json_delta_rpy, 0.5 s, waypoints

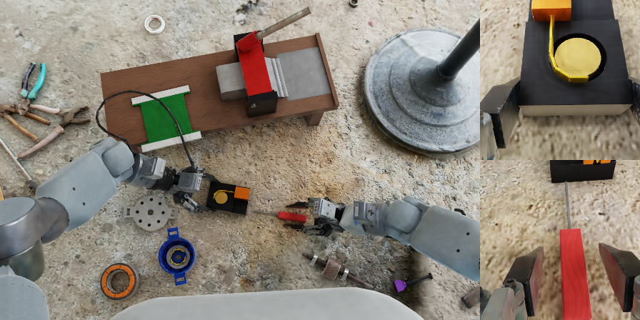R 314 -126 18, 18 80 -57, 98 -22 0, 45. L 374 53 16, -16 -74 -65, -97 22 -2, 70. Camera 104 7 1197, 29 -2 -96, -5 -100 0

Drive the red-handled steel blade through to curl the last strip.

{"right": {"position": {"x": 0.0, "y": 0.2, "z": -8.9}, "grip": 0.40}, "left": {"position": {"x": -5.1, "y": 7.7, "z": -6.8}, "rotation": {"roll": 1.2, "pitch": 0.5, "yaw": 0.1}, "grip": 0.29}}
